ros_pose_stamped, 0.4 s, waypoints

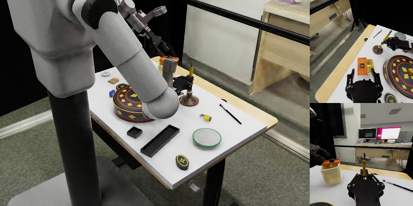R 490 -81 120, 97 24 1, 24 -97 -1, 10. L 525 136 153, 37 -62 -70, -85 -53 1, 65. Camera -359 -932 783, 51 66 -55, 79 -61 0
right_pose: {position: {x: 0.4902, y: -0.0808, z: 0.1200}, orientation: {x: -0.699, y: -0.082, z: -0.705, w: 0.088}}
right_gripper: {position: 0.0099}
left_pose: {position: {x: 0.5245, y: 0.1361, z: 0.1526}, orientation: {x: 0.806, y: -0.446, z: 0.337, w: 0.196}}
left_gripper: {position: 0.0654}

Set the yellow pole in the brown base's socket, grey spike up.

right_pose: {position: {x: 0.4883, y: -0.0815, z: 0.1170}, orientation: {x: -0.699, y: -0.082, z: -0.704, w: 0.089}}
right_gripper: {position: 0.0216}
left_pose: {position: {x: 0.5245, y: 0.1363, z: 0.1525}, orientation: {x: 0.806, y: -0.446, z: 0.337, w: 0.196}}
left_gripper: {position: 0.0642}
